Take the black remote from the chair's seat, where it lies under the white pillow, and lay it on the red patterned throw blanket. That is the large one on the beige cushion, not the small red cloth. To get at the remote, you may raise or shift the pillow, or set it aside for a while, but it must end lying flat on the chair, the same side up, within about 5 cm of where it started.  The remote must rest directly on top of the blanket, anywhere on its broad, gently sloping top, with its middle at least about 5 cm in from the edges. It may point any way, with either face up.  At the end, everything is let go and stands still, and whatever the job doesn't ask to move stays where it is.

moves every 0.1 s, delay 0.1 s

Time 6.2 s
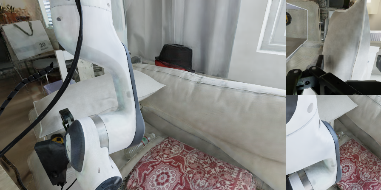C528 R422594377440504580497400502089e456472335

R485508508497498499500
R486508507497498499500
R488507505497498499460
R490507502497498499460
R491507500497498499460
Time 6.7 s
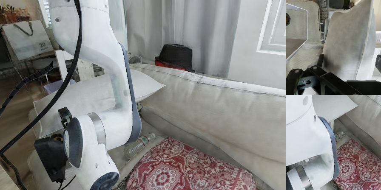C528 R419594380440504580497400502082e455472336

R492506500497498499460
R491503501498498500460
R491503501498498500460
R492503501498498500460
R492503500
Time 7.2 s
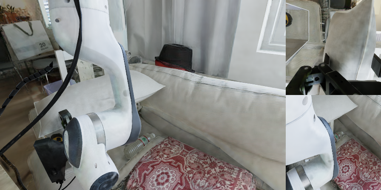C528 R419595380440505580496400503070e455472337

R493503500
R495502499
R498502498
R500502497
R501502497
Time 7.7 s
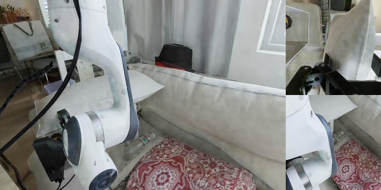C528 R417595381438505579496400503070e454472338

R501502497
R501502497
R501502497
R501502497
R501501497
R501501498
R501501498
R502501498
R501501498
R501501499
R501501499
R502501499
R502501499
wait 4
R500489501496500496490
R499477502491500492490
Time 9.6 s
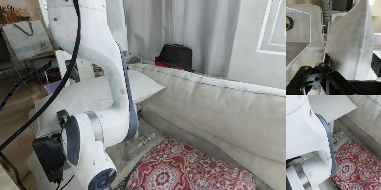C528 R417595380438507579496400505069e453470338

R498464504486500488490
R497453506482500485490
R496443507480499482490
R495436507480499480490
R492431508480499479490
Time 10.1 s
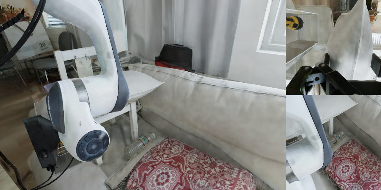C528 R417587380440529575485404525069e442449335

R488428509481499479490
R484427512482499480490
R481427514483498481490
R478430517484498481490
R475433519484497482490
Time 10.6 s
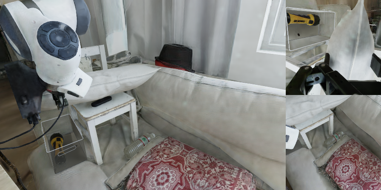C528 R417567384452563561465422552069e414417317

R474437519483496483490
R474440519483495483490
R475445519483495484490
R474450519483495484490
R470457523482496484490
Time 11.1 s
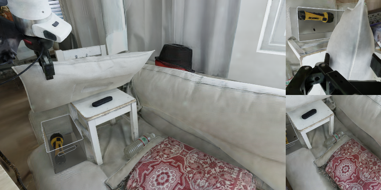C528 R412548391468586541450448569069e399408296

R467461528481496484490
R466466532481497485490
R466471535480497485490
R469477533480497487490
R473483532480497488490
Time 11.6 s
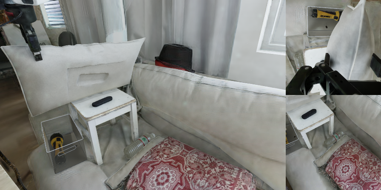C528 R401537400487597522442475577069e394408293

R477489531480497490490
R478492532480497490490
R480495530481498491490
R482497526483498492490
R485499521484498493490
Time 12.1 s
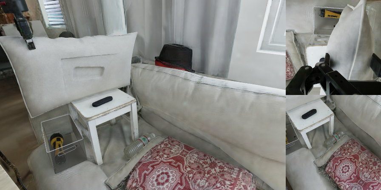C528 R392532412500600505440496580069e395410303

R490501512487497495490
R492501509488497495490
R494502506489497495490
R494502505489497495490
R494502504489497495490
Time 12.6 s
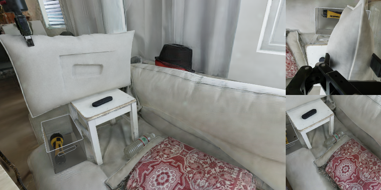C528 R388531418505600498440505580069e397412313

R495502504489497495490
R495501503489497495490
R495501503490497495490
R497502500491497496490
R498502499492497497490
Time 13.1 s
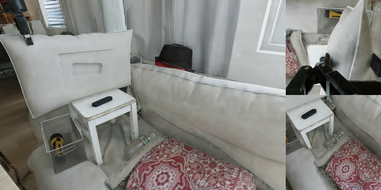C528 R386531421508599493441510580069e397414318

R499501497493497498490
R500501497493497498490
R500501496493497498490
R500501496493497498490
R500501495494497498490
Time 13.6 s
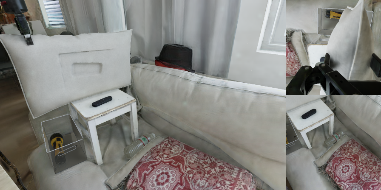C528 R386531421508599491440512579069e397415320

R500502494495498498490
R500502494496498499490
R501502493497499499490
R502501494
R502500494
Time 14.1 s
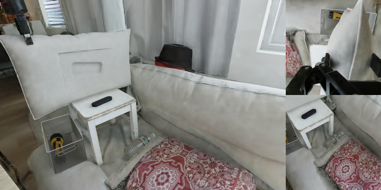C528 R385532421510599488439516578069e398417322

R503500495
R502499495
R502499496
R502499496
R502499497
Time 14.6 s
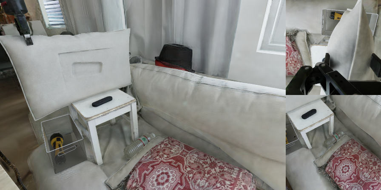C528 R385532421510599487439517577069e398417322

R502499497
R502499498
R501499498500500500520
R501499498500500500520
R501499498500500500520
R500498500501500500514
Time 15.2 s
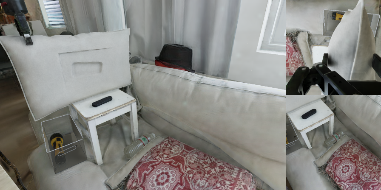C528 R386532420511598485439518577079e398417322

R498497504502500500506
R497496505
R497497505
R497499504
R497500504
